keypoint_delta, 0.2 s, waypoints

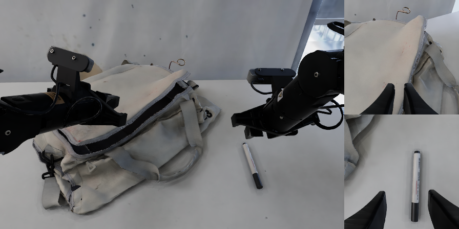R 184 353 368, -11 90 42, 99 7 10, 42. L -126 278 384, 40 45 80, 88 3 -46, 11. Camera 484, -1 64 77, 100 1 0

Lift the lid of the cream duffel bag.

R497495475514509496524502490 L480512462495496506503497501
